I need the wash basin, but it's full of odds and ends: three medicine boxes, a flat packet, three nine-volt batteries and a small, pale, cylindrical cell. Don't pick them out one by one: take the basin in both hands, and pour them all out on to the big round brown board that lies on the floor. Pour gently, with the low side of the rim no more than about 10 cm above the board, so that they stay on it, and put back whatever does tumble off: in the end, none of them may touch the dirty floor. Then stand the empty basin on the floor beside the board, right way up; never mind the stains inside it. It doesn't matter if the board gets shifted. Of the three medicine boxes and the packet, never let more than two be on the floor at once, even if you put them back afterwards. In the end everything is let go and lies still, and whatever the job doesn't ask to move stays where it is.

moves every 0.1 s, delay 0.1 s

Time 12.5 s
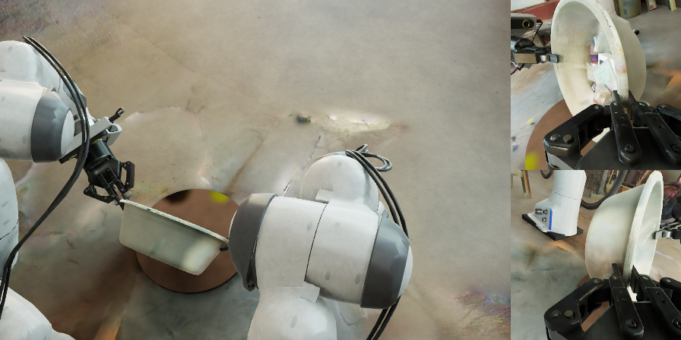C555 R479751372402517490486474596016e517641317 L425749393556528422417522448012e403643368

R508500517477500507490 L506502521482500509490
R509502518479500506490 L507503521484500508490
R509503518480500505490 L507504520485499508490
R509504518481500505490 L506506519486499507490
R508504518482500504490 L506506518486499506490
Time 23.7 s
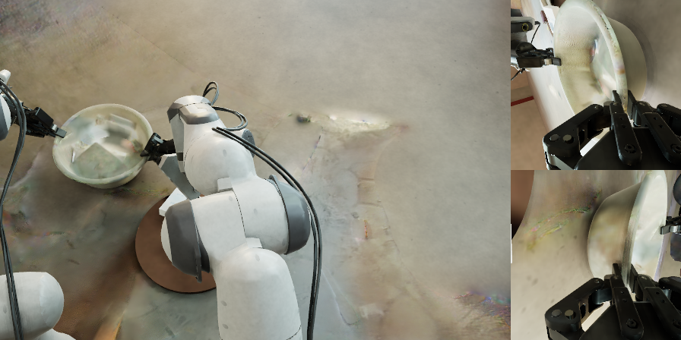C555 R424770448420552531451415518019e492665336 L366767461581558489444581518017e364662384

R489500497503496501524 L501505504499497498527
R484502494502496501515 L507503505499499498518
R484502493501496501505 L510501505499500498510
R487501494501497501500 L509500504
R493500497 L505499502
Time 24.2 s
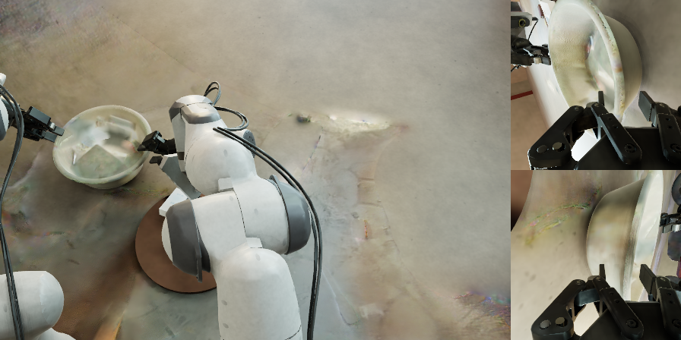C555 R423770448420551531451414515048e492665336 L364769463582557492445582517048e363664384

L502498499
R502499501 L501497498
R503499501 L500497498
R503500500 L500497497
R503500500 L500498497
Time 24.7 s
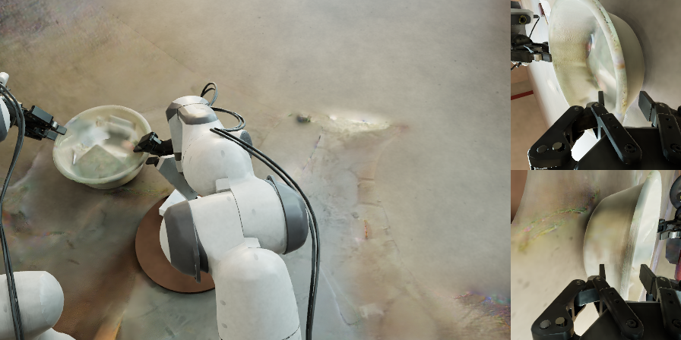C555 R421769448419550530452414514048e491666336 L366769463582556491445582516048e363664384

R502500500 L500498498
R512485487499500497500 L491486498501500502500
R523471474498501494500 L482473499502500504500
R525462463496501489512 L484466499503501506512
R524456453494502485512 L489464497503501508512
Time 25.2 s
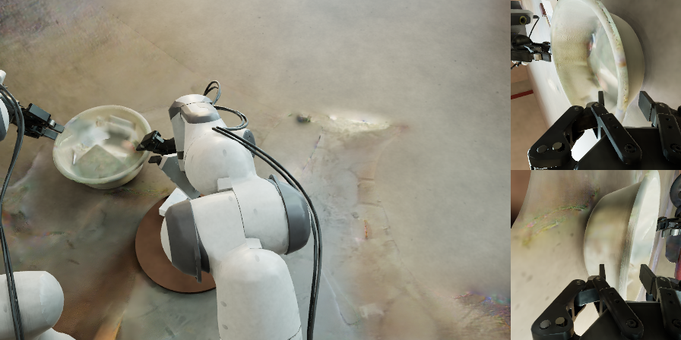C555 R425766447420551531451414514050e491661334 L363765464581558493444581517051e363662383

R521456447493502482509 L496468494503502510510
R515468454494502484500 L501479492502502508500
R512471452494502483512 L506483490503501509512
R512474451494503483512 L507486490503500509512
R513472450493503482510 L508485490503500510510
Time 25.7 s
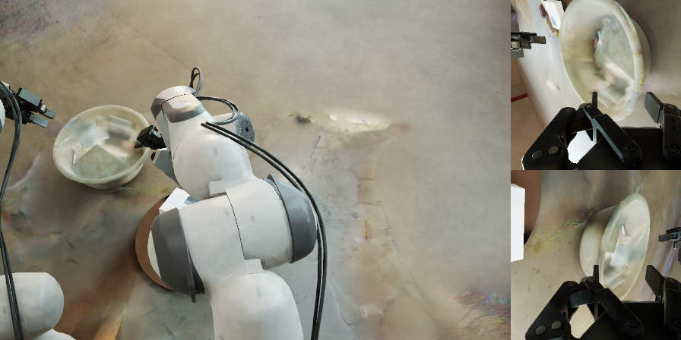C555 R428753436428563529440422518067e491647323 L362755465577563493439577521067e366656380

R512475458495503485500 L506487490503500509500
R511471458496504485512 L507485490503500509512
R512469457496504485512 L508484489504499510512
R512466454496504484510 L509482489504499510510
R510471461497503487500 L508485489503500509500
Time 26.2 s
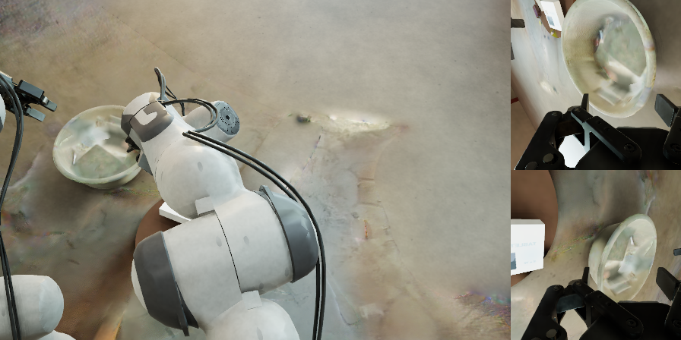C555 R430744423440576525427436524084e490636308 L365748464571570495433570524084e371647374

R509461455497504484500 L511479488504500510500
R509454448496504481500 L514474487505500512500
R507443442496505478500 L517466487506500513500
R504434438496505478500 L521459486506500514500
R505448450497505485500 L515469486505500511500
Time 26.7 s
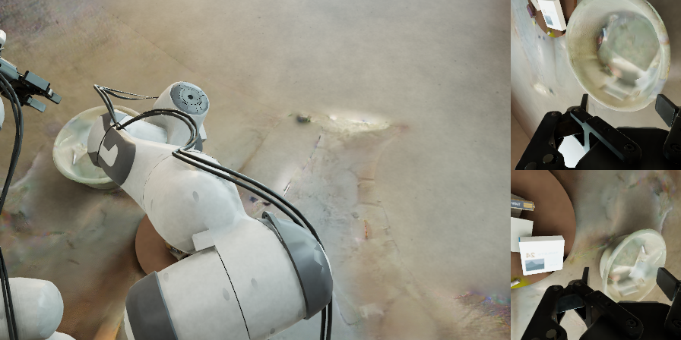C555 R430729408460589520415455528084e493628293 L371737464563577498426561527084e376639365

R507447455497505484500 L513465486505500512500
R510446458496505481500 L511462486506500513500
R508436464495505477500 L509452488507500515500
R503424472495505475500 L509441490508500516500
R500440485498505482500 L506455491506500512500
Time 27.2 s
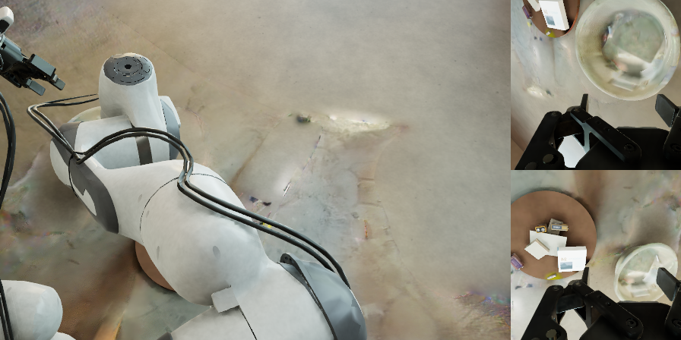C555 R431711394480597514409476533084e498623280 L376723462554584501419551531084e380631354

R500462497500504488500 L502474491505499508500
R502485503501503493500 L499494493503499505500
R503497506502503495500 L497507495502499504500
R502499506502502496500 L497510497501500503500
R501497506503502497500 L498508498502500503500
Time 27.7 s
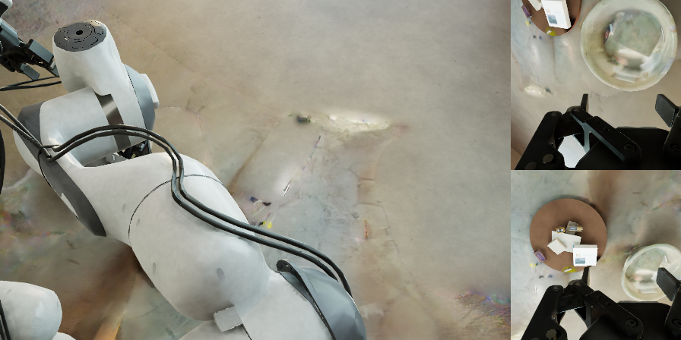C555 R431700390491599512407487535084e498623278 L377713460548587505416545531084e381627345

R499496504502501498500 L499504498502501503500
R498496502
R498497501 L501497498
L501496499
L500498499
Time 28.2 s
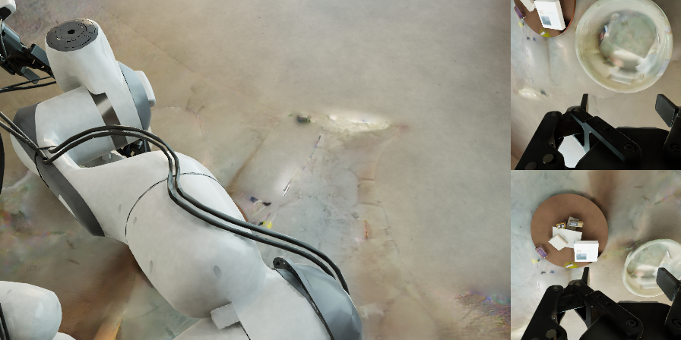C555 R431699392493599514408488536084e497623279 L377714460546589506415542532084e381626344

hold
hold
hold
hold
hold
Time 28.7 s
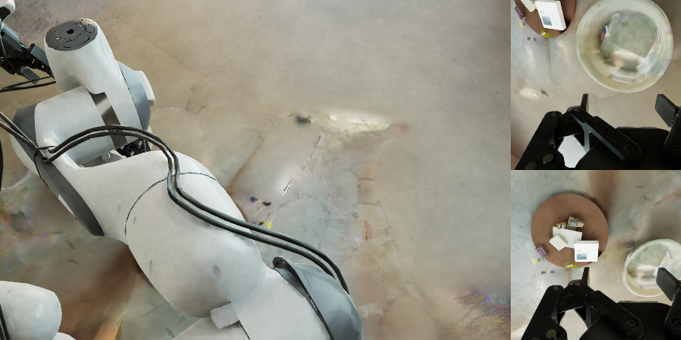C555 R431699392493599514408488537084e497623279 L377714459546589506415542533084e381626343

L499500502
L499500502
L499500502
L499500502
L499500502
L499500502
L499500502
L499500502
L499500502
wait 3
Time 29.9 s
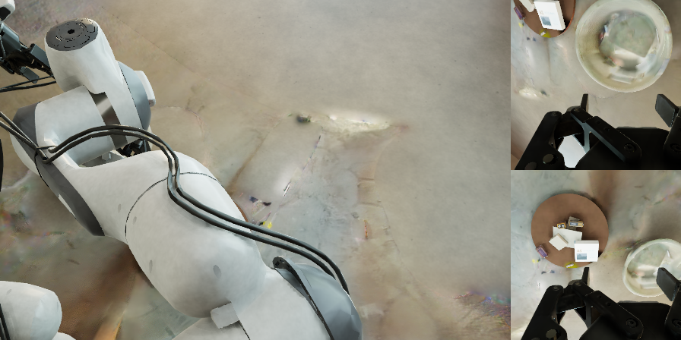C555 R431699392493599514408488537084e497623279 L377714460546589506415541533084e381626344

done
